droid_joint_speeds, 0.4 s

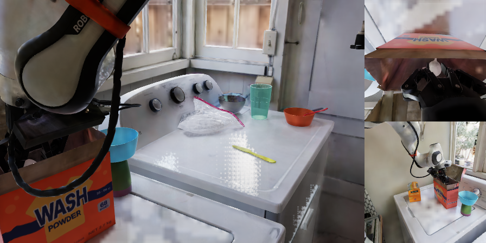R joints 16 24 3 -113 -17 152 35, 647 212 160, 29 -2 -96, 4 100 0, 40. Camera 92 458 462, 58 -74 -34, -78 -62 0

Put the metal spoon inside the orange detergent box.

[0.01, 0.06, -0.02, 0.00, -0.02, 0.06, 0.02, 1.00]
